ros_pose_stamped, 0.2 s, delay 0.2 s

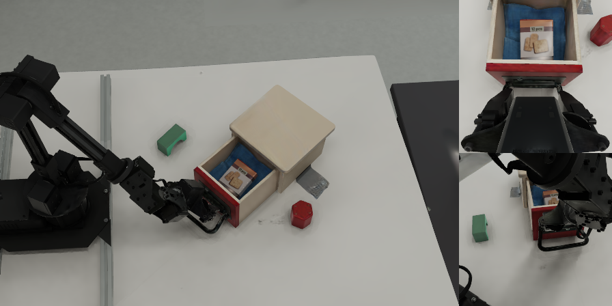R 260 -33 86, 45 38 -80, 66 -75 2, 55. Camera 274 -539 1043, 4 53 -84, 100 -7 0
pose: {position: {x: 0.2596, y: -0.0331, z: 0.0865}, orientation: {x: -0.887, y: -0.339, z: -0.295, w: 0.104}}
gripper: {position: 0.0550}

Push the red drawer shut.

pose: {position: {x: 0.2658, y: -0.0292, z: 0.0873}, orientation: {x: -0.885, y: -0.346, z: -0.292, w: 0.109}}
gripper: {position: 0.0560}
